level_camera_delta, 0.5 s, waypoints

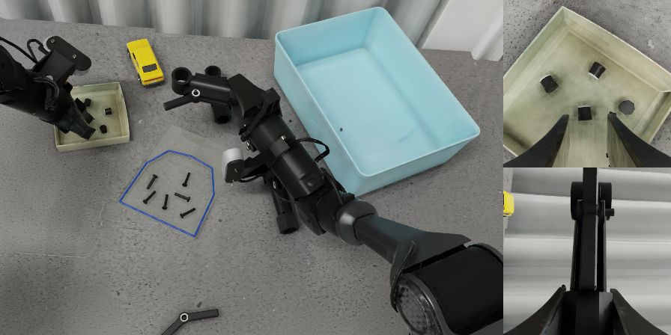R 40 568 466, -57 -12 81, 3 -99 -13, 30. L -219 670 480, 30 88 37, 77 0 -64, 24. Camera 714, 9 86 51, 99 -11 0

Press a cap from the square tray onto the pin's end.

R498481491507497504470 L501509503500498500499
